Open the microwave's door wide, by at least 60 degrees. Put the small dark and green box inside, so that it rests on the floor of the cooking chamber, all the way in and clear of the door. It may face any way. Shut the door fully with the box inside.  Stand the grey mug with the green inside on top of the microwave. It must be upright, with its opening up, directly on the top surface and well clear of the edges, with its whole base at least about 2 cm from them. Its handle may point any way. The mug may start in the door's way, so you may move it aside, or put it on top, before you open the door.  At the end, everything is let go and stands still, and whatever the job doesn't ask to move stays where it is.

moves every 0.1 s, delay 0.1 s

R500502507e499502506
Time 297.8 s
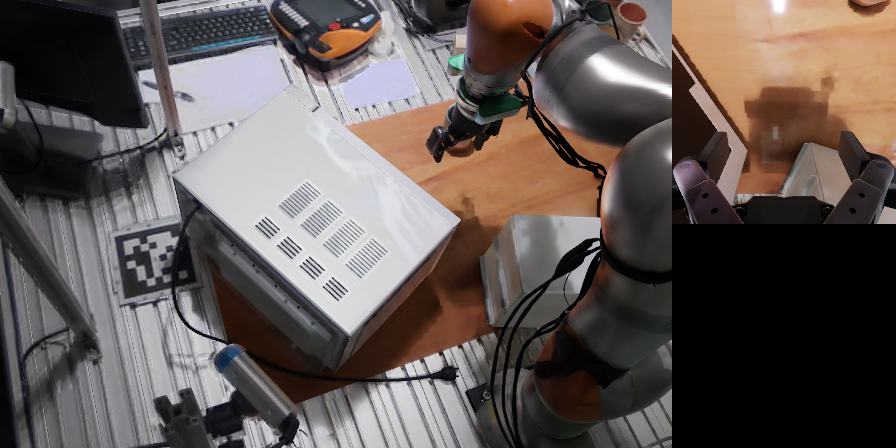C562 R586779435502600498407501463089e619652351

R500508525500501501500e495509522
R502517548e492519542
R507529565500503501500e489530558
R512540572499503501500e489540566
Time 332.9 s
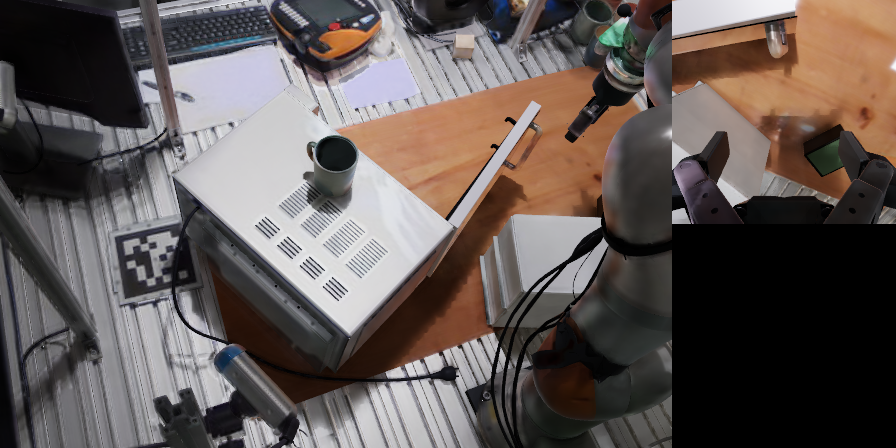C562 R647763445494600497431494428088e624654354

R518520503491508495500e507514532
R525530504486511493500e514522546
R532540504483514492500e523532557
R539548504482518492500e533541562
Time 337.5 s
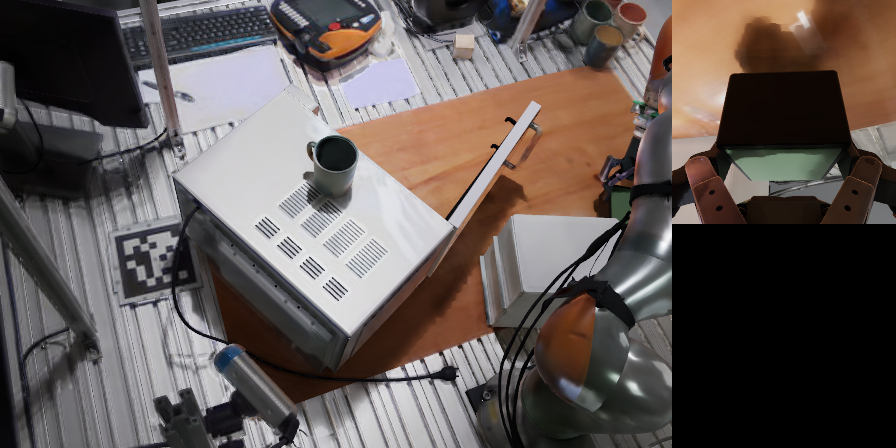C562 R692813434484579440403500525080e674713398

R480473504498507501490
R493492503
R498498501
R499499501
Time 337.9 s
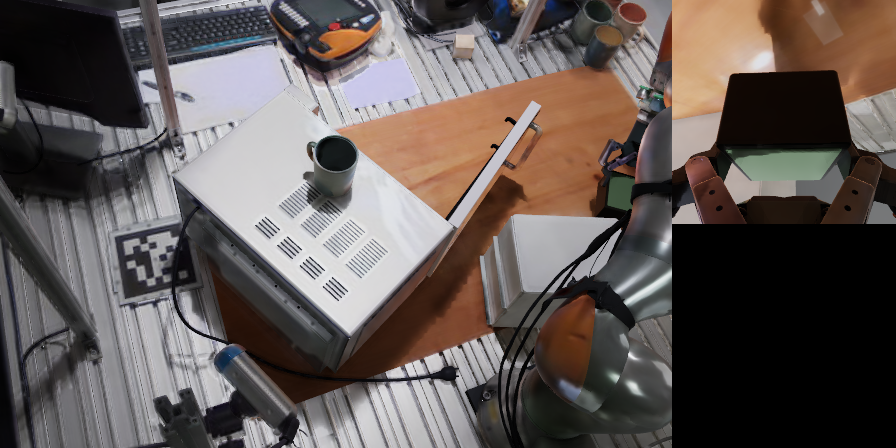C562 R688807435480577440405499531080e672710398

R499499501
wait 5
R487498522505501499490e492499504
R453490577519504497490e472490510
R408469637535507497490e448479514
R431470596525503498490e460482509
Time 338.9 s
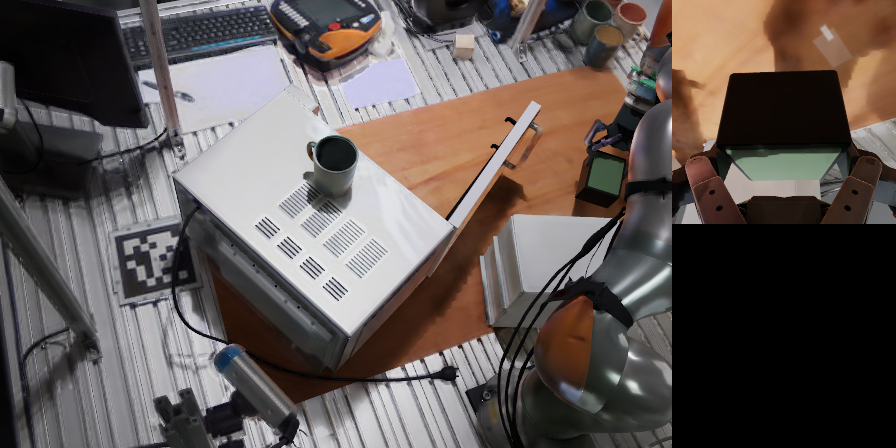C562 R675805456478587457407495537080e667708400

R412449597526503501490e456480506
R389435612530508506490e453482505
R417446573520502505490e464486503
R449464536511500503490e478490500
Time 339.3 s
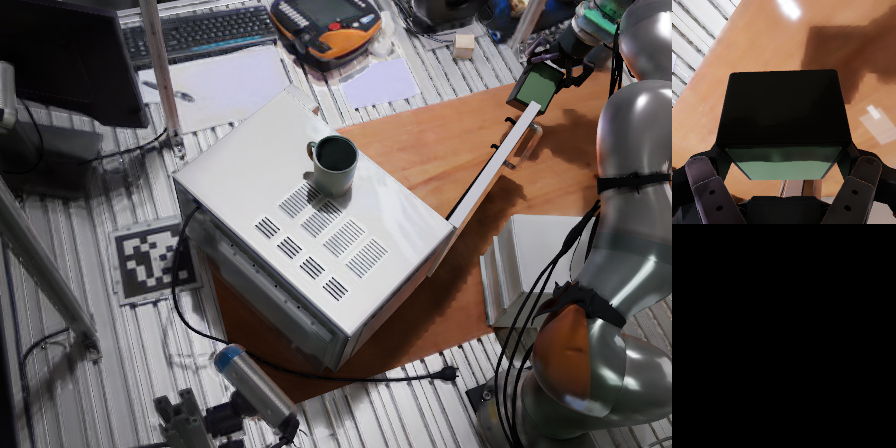C562 R633782500471596497411474538080e649701403

R481487516505502501490e492494499
R491492507
hold
hold
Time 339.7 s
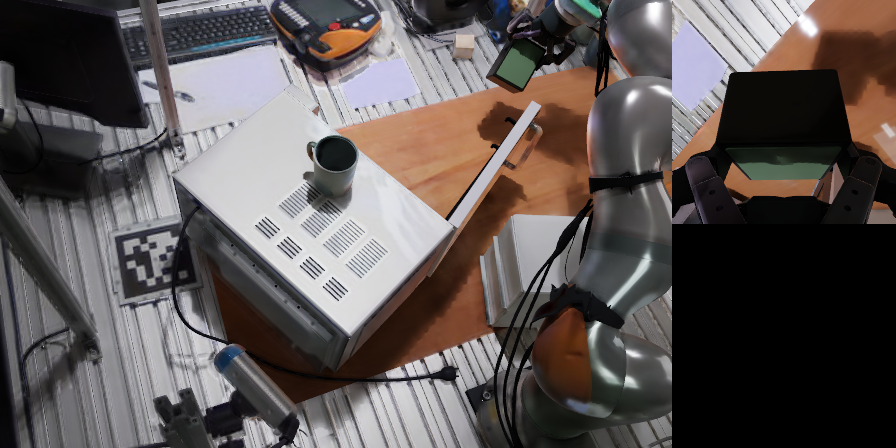C562 R628779504470595501412471539080e645699403

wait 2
R479510490496500502490e493501502
R424532461484500507490e474503506
R365552419469500511490e450507510
R402540438477498506490e461506507
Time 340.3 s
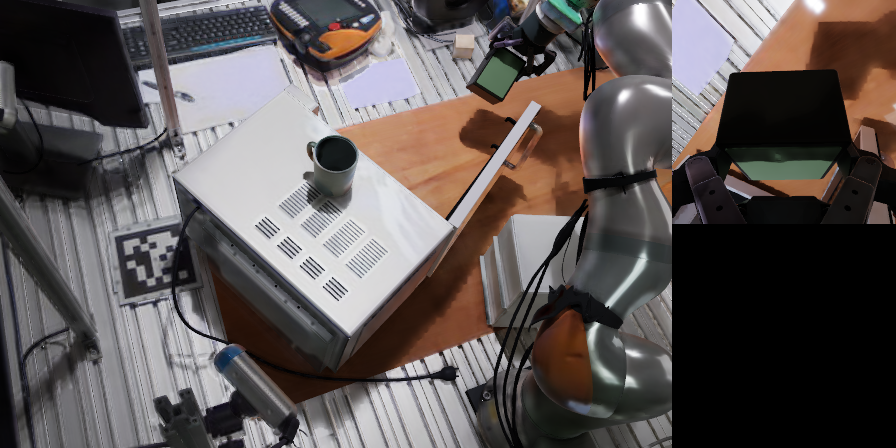C562 R601788489460590483417472548080e637700404

R400540418473499504490e454506505
R385535388463505503490e444503500
R417527413474499501490e456504500
R441518427479499498490e462505498
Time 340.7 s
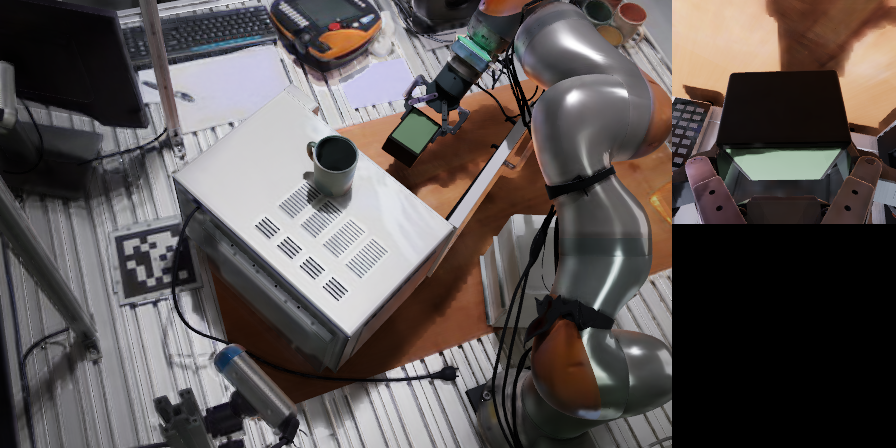C562 R562802454455574450418489557080e620702405

R458509443482503498490e471503497
R473508461489499499490e480504499
R494503490497499499490
R502501500
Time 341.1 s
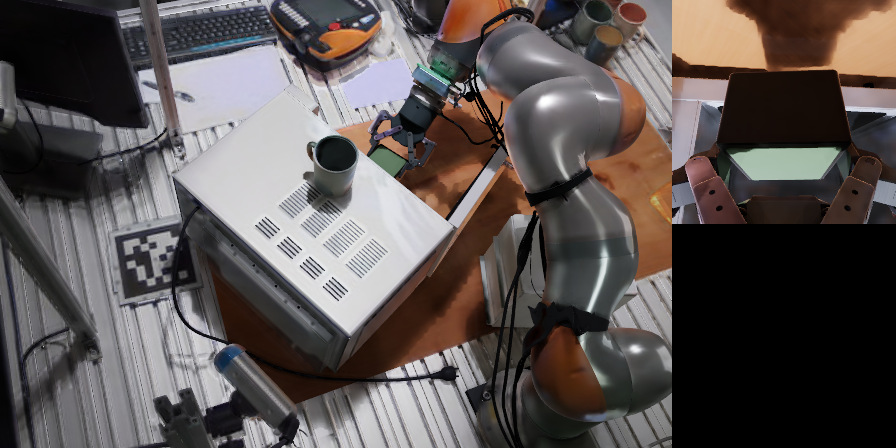C562 R552803440455567440420500560080e612702404

R502501499
R502501499
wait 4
R496501495
R493501490
R490499488
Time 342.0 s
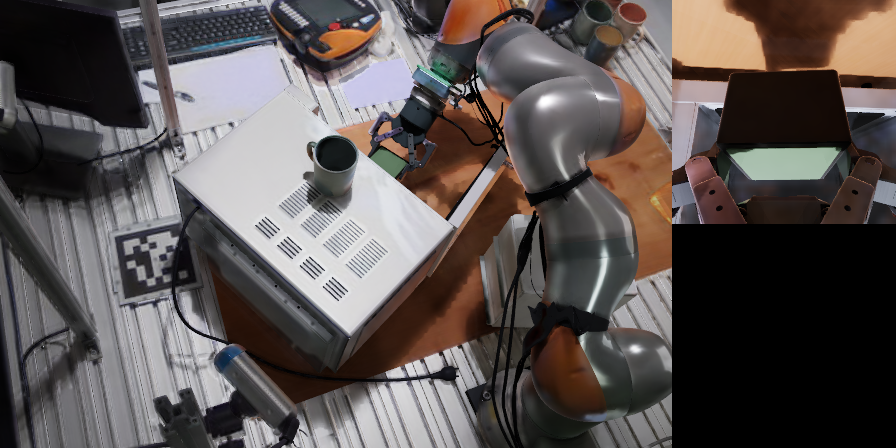C562 R552804439455566440420500560080e611702404

R488498488
R488498488
R488497488
R487497488
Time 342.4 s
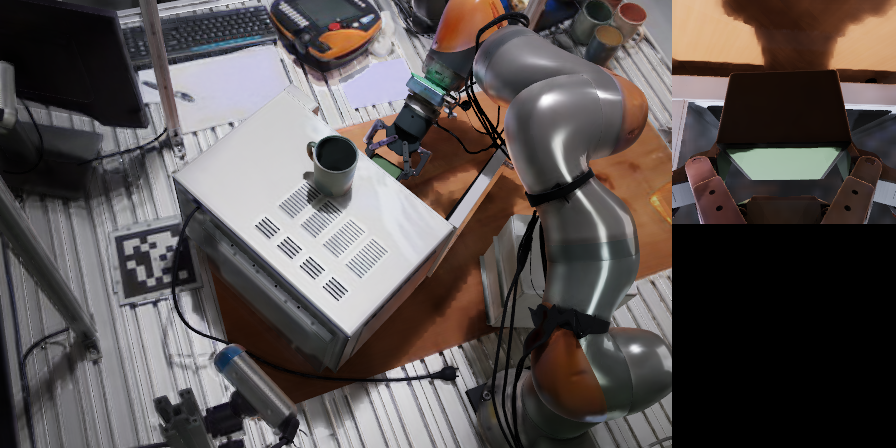C562 R549805434456567440420501560080e610698402

R488497490
R489497489
R488498489
R487498487
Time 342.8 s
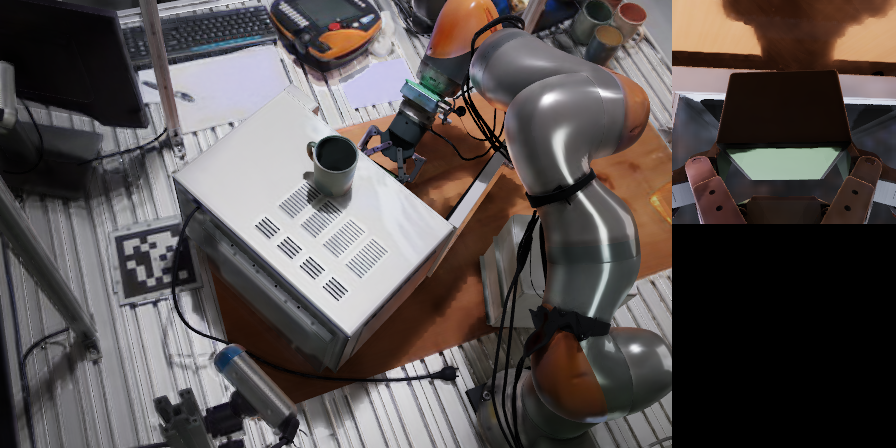C562 R546805430456567440420501560080e609695400

R487498487
R488497487
R487497488
R487498487
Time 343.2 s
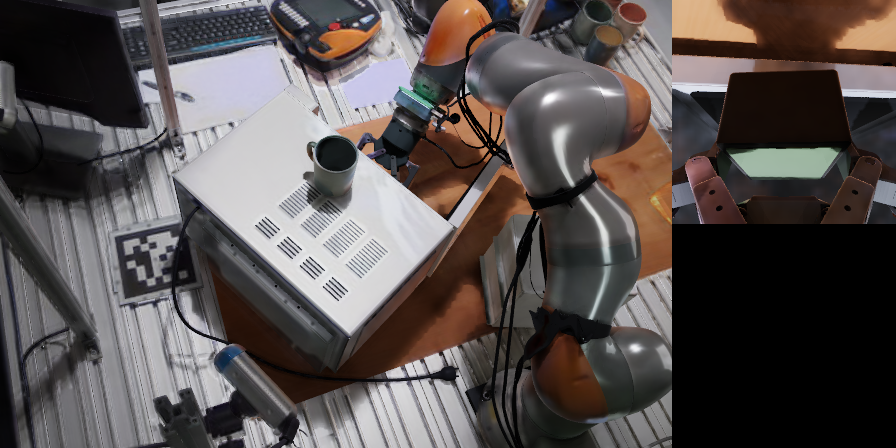C562 R542805425456567440420501560080e607692397

R489498489
R489498489
R488498489
R487498487
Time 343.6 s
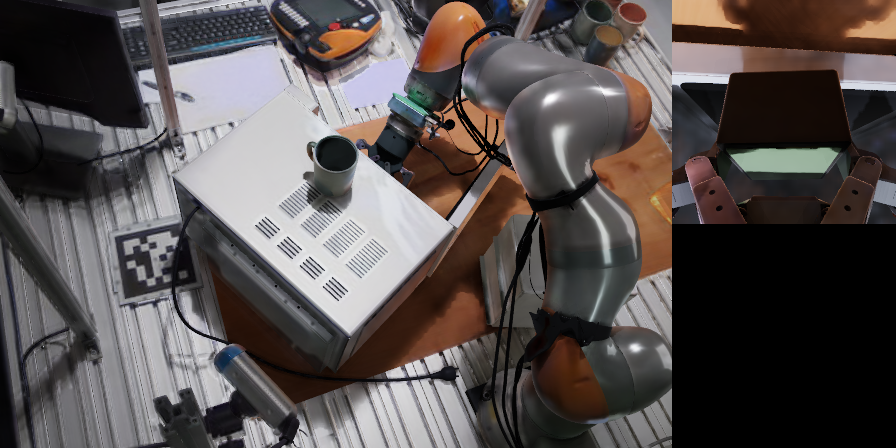C562 R539806420456567440420501560080e606690396

R487498487
R488498487
R488498487
R488498487
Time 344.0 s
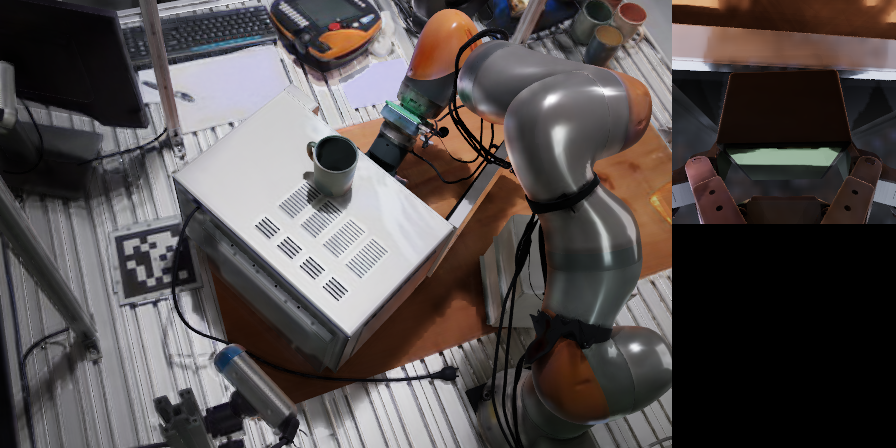C562 R535806416456567440420501560080e605687394

R489498489
R489499489
R489501489
R490501490
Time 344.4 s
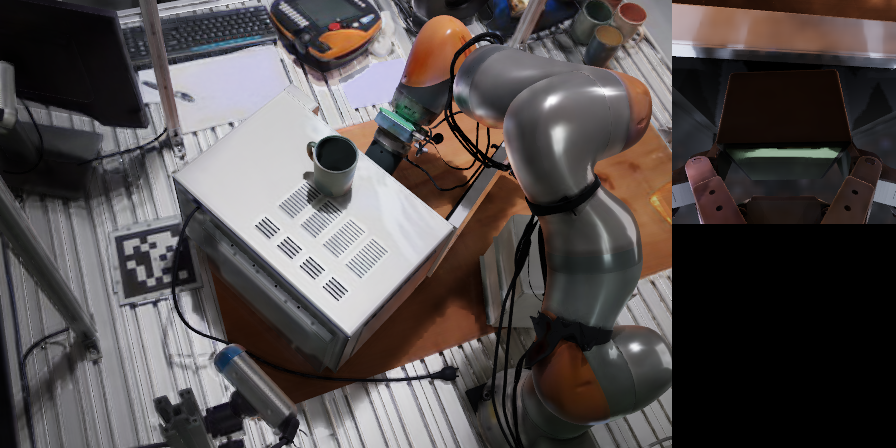C562 R533806412456567440420500560080e604686392

R491501492
R491502492
R493503494
R496503497
